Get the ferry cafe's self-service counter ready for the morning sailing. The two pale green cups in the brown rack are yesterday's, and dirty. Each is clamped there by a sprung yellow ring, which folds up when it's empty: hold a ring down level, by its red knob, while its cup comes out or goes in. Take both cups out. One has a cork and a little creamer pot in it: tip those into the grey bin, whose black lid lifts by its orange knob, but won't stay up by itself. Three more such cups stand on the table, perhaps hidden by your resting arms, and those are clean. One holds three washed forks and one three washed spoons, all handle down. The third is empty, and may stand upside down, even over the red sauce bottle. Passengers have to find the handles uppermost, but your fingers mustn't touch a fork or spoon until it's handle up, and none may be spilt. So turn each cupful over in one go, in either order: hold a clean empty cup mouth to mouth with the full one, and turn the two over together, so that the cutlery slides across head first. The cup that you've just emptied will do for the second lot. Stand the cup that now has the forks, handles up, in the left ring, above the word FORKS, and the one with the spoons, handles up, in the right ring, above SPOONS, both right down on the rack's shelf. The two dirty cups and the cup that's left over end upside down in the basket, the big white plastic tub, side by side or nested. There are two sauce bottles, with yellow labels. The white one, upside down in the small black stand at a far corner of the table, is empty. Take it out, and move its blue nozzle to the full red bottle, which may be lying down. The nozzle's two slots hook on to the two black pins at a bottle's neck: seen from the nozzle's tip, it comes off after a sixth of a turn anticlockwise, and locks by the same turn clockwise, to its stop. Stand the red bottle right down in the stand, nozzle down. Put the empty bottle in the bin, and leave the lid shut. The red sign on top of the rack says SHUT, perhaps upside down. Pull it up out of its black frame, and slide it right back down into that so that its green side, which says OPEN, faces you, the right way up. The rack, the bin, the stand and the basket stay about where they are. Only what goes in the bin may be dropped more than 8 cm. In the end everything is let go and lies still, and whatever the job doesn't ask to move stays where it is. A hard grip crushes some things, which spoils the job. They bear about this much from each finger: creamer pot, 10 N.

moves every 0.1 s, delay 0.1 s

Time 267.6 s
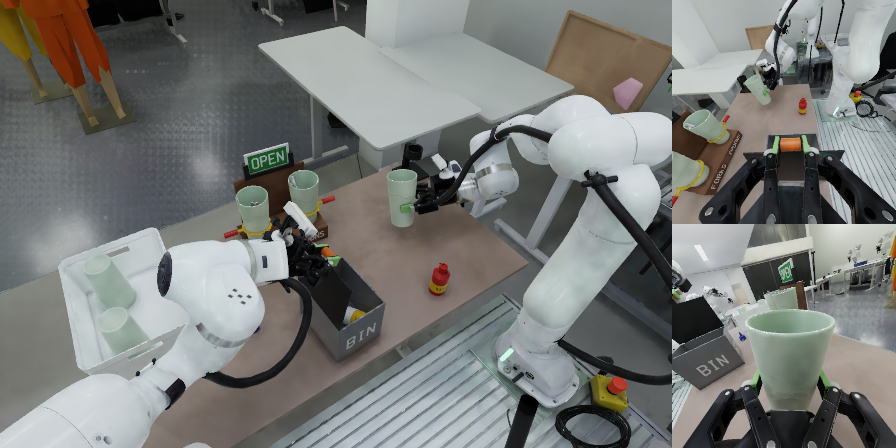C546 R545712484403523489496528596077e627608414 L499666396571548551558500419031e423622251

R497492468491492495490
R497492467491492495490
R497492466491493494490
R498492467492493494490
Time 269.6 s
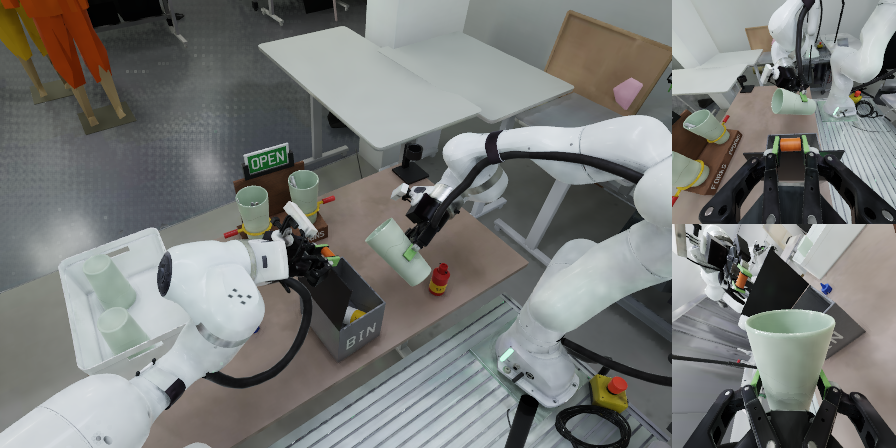C546 R538696413440536428479579557077e647607388 L499666396571548551558500419031e423622251

R497495467496494493490
R497496468496495493490
R496496468496495494490
R496496467496495494490
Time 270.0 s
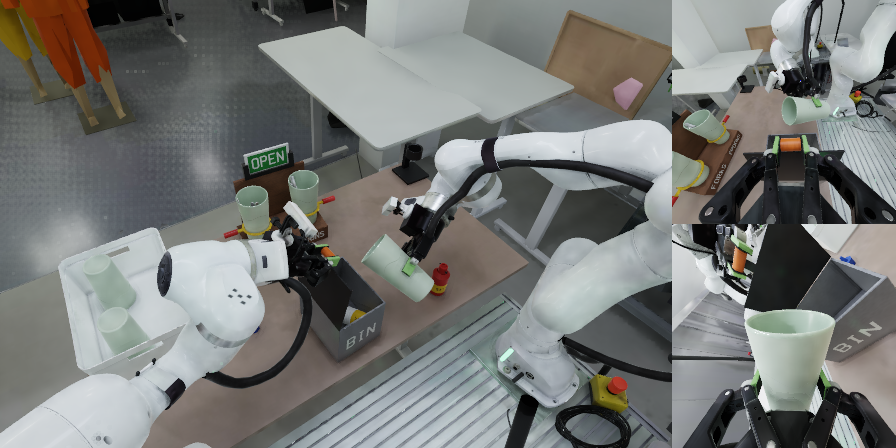C546 R537694397452537420483585549077e648607386 L499666396571548551558500419031e423622251

R496497467496495493490
R496497468497495493490
R496497470497495493490
R496496484495498489490
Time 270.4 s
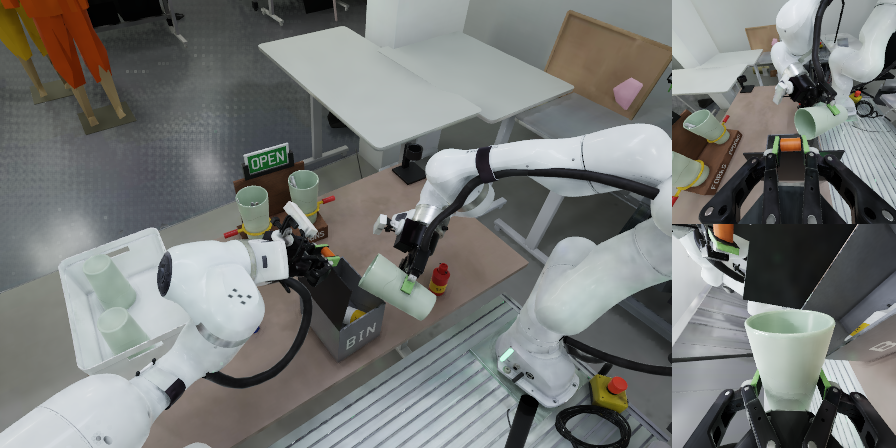C546 R535693383463537415488589543077e647607386 L499666396571548551558500419031e423622251

R496496498493500484490
R495494506492500483490
R495493504492499483490
R495491503492500483490
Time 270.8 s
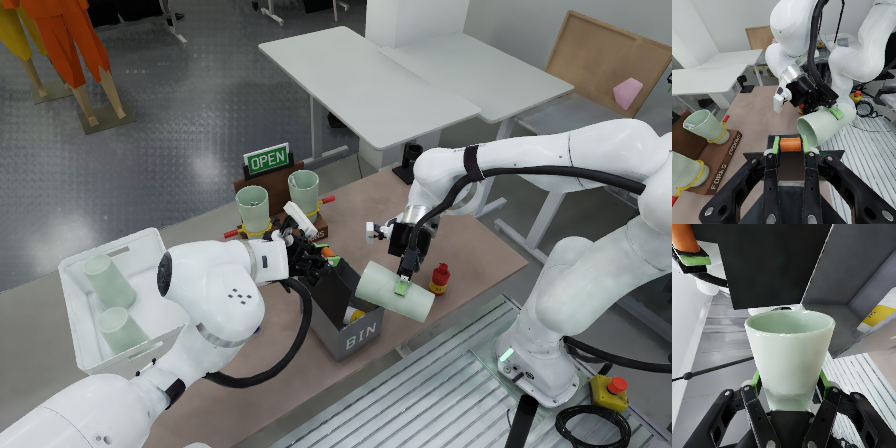C546 R534691383470535411508594534077e642606389 L499666396571548551558500419031e423622251

R494491504493500483490
R493490505493499483490
R491489505492499483490
R490488506492500483490
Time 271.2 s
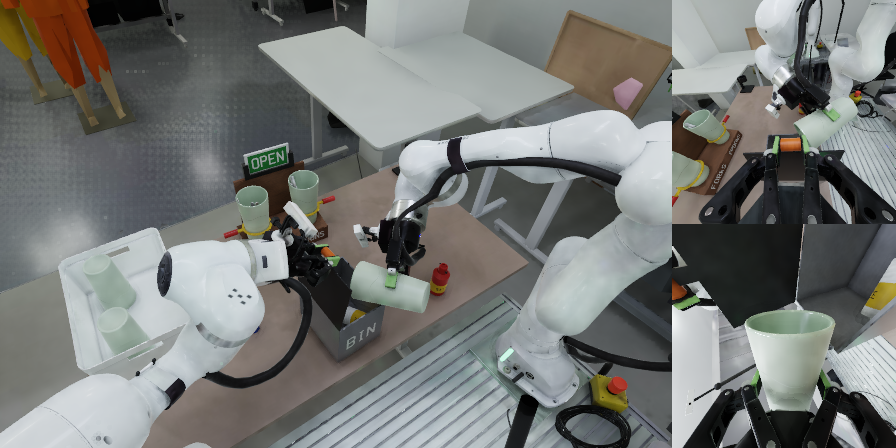C546 R531687384479531407532592523077e634605394 L499666396571548551558500419031e423622251

R490487507493500483490
R490487506493499483490
R489489506492499483490
R488491507492500483490
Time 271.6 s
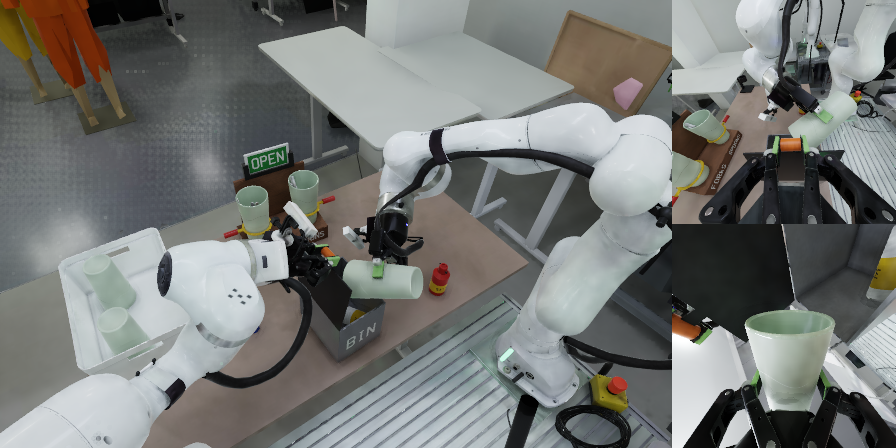C546 R527682386486524404555582513077e626605399 L499666396571548551558500419031e423622251

R487491507492500483490
R489492506494500487490
R492495504496499492490
R494497503497500493490
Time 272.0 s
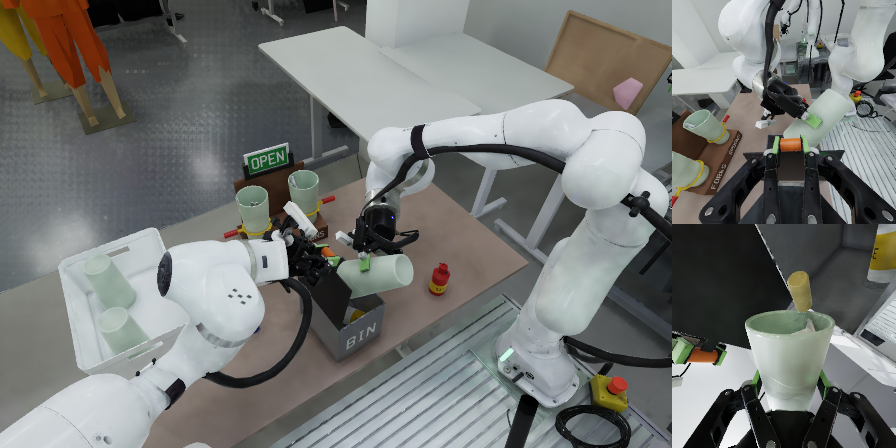C546 R523679388491516402572569505077e617607404 L499666396571548551558500419031e423622251

R493496503497500492490
R494497503497500493490
R496498502498500497490
hold
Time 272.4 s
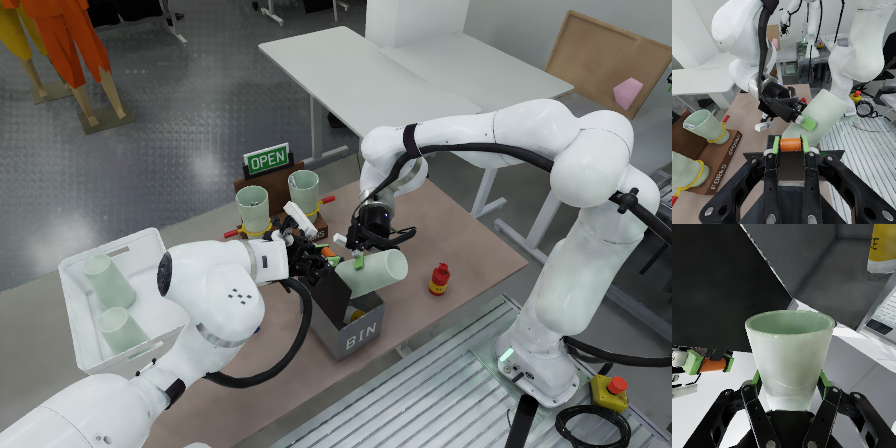C546 R521678389492513401578563502077e615608406 L499666396571548551558500419031e423622251

hold
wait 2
R500485500
R500470500
R501474500
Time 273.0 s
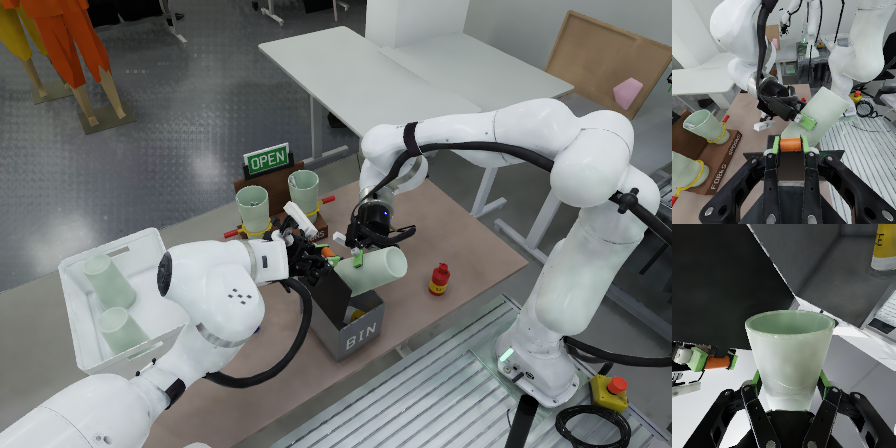C546 R520672389492513401578563502077e617607405 L499666396571548551558500419031e423622251

R510481501502503494490
R518482501502505489490
R519479501503505492490
R523483502503505492490
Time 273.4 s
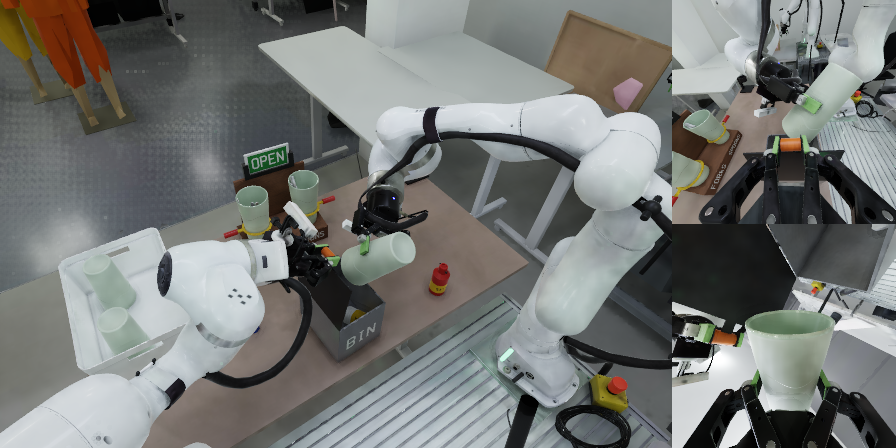C546 R525664390489516402583556500077e625606400 L499666396571548551558500419031e423622251

R527492504502506490490
R533491507503507490490
R535487507504507490490
R532490508503506490490
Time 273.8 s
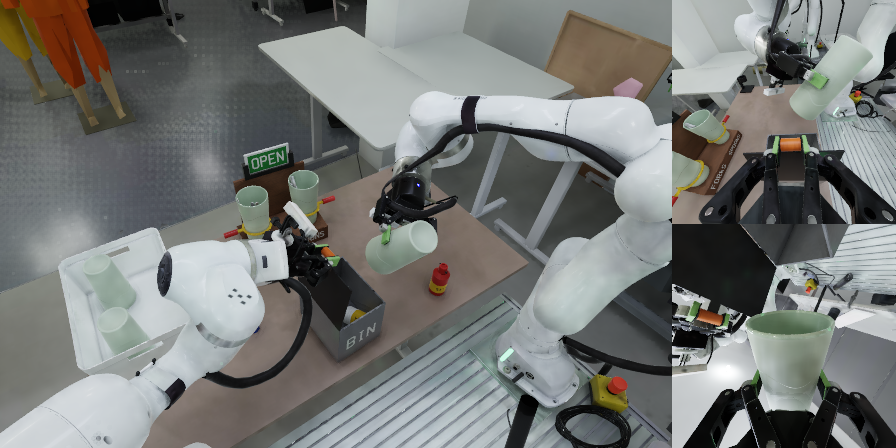C546 R536659392483522404590543494077e639605392 L499666396571548551558500419031e423622251

R531493511502507490490
R530492513502507490490
R531490514503507491490
R528489517503507491490
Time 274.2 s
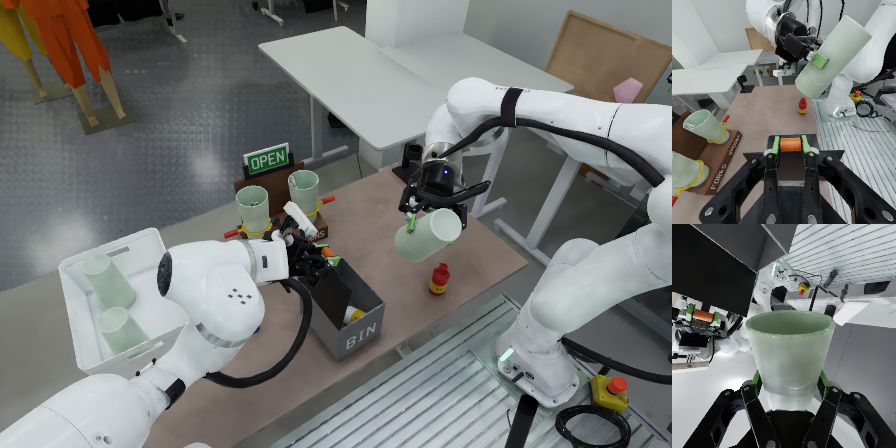C546 R551654398476530408594529484077e651608383 L499666396571548551558500419031e423622251

R525489520502508491490
R522487522502508491490 L501501501499500502490
R520486524502508492490 L503502502498500503490
R515485527502508492490 L511506508494500509490
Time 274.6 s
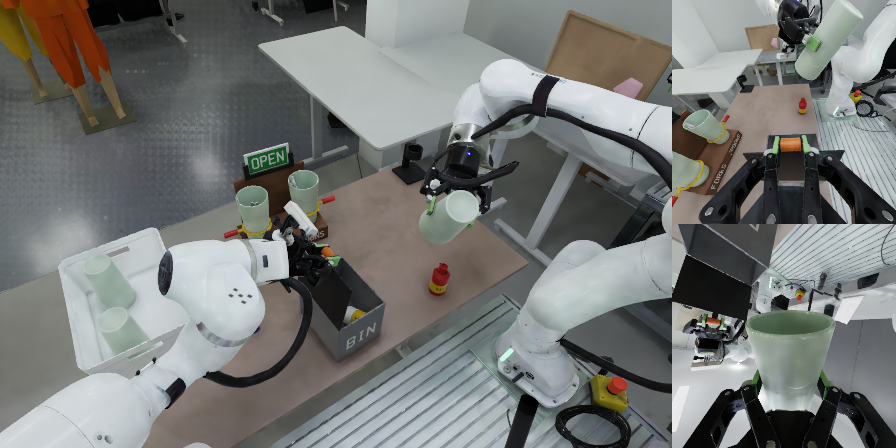C546 R559650406469535412595519475077e655610378 L499666396571549551558500419031e425621253

R512485528501508492490 L518510513490500515490
R506483529501508493490 L521513517487500518490e550470528
R503483531501509494490 L519513516488500517490
R500484531501509495490 L514515513489499516490
